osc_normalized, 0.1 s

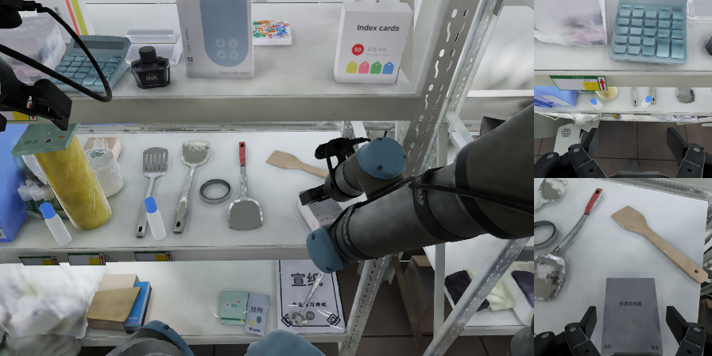R 551 -150 559, 53 20 -82, 35 -93 0, 87. L 370 343 903, 49 3 -87, 3 -100 -2, 87. Camera -112 1 1228, 74 -2 -67, -2 -100 0

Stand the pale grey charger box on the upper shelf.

[0.026, 0.009, -0.063, -0.019, 0.039, -0.002, -1.00, 0.000, 0.000, 0.000, 0.000, 0.000, 0.000, -1.00]
